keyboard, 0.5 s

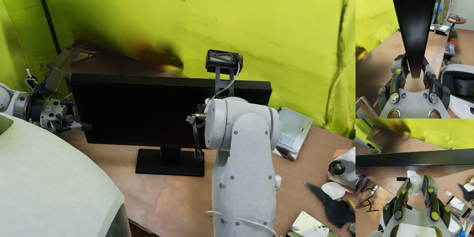R 87 570 520, -4 65 76, 99 11 -4, 32. L -225 678 582, 98 19 -5, -6 1 -100, 31. Camera 863, 0 76 66, 100 0 0

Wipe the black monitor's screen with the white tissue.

R> d47 s3 x7 L> s1 x6
